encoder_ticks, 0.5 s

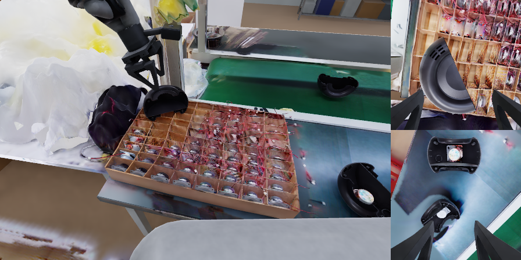R joints -117 106 -91 -114 10 -16 -97, 270 -369 269, 1 0 -100, 96 29 1, 44. L joints -105 39 -101 -69 50 3 -73, 516 159 187, -8 -36 -93, -100 7 6, 73. Torso joints 480. Base. Camera 62 60 459, 70 0 -72, -1 -100 -1
713,3251,1009,755,2158,1864,946,44,858,2490,902,1262,2620,2086,1219,73,480,0,0,2048

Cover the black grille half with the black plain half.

713,3251,1009,755,2158,1864,946,44,843,2471,885,1284,2647,2103,1198,74,480,0,0,2048
